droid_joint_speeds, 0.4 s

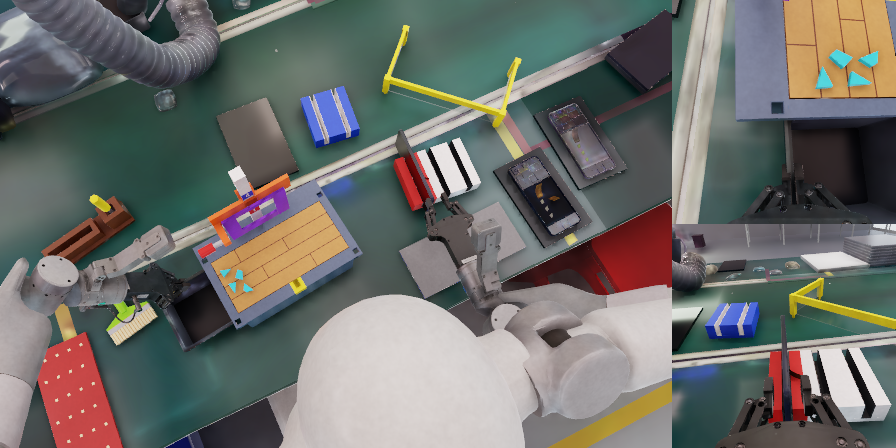R joints -47 71 -30 -132 25 -32 -65, 300 -273 100, 99 -7 -16, -8 -100 -1, 25. L joints 74 120 -45 -89 -56 7 -58, 373 236 57, -8 -58 -81, -98 -11 18, 3. Camera 90 43 1037, 26 -12 -96, -42 -91 0

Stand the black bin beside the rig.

[0.00, 0.00, 0.00, 0.00, 0.00, 0.00, 0.00, 0.64, 0.00, 0.00, 0.00, 0.00, 0.00, 0.00, 0.00, 0.44]
